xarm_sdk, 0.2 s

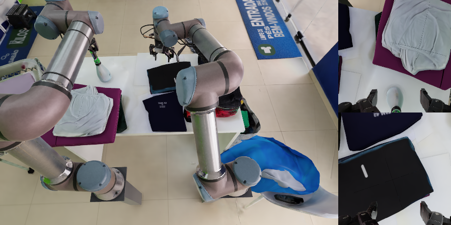R 688 29 151, 2 2 -100, 22 98 2, 75. L 557 399 313, -1 0 -100, -18 98 0, 74. Camera -162 -3 1011, 49 0 -87, -3 -100 -1
right.set_servo_cartesian([688.3, 28.8, 150.6, 179.0, 0.7, 167.4])
right.set_gripper_position(725)
left.set_servo_cartesian([557.4, 398.6, 313.3, -179.8, -0.5, -169.6])
left.set_gripper_position(717)

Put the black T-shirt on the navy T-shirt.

right.set_servo_cartesian([640.7, 108.0, 145.1, 179.7, -0.1, 187.5])
right.set_gripper_position(732)
left.set_servo_cartesian([557.4, 398.5, 313.2, -179.8, -0.5, -169.6])
left.set_gripper_position(720)
